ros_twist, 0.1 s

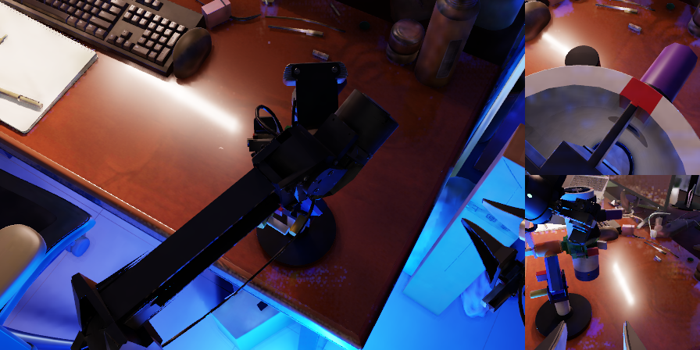R 288 -240 255, 74 65 -18, 66 -75 2, 37. L 442 -39 218, 76 7 -65, 7 -100 -3, 81. Camera 2 -4 879, 48 4 -88, 2 -100 -3

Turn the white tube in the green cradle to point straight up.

right_twist: {linear: {x: 0.000, y: 0.000, z: 0.000}, angular: {x: 0.00, y: 0.00, z: 0.00}}
right_gripper: {position: 0.038}
left_twist: {linear: {x: -0.077, y: 0.002, z: 0.063}, angular: {x: 0.01, y: 0.02, z: 0.02}}
left_gripper: {position: 0.082}
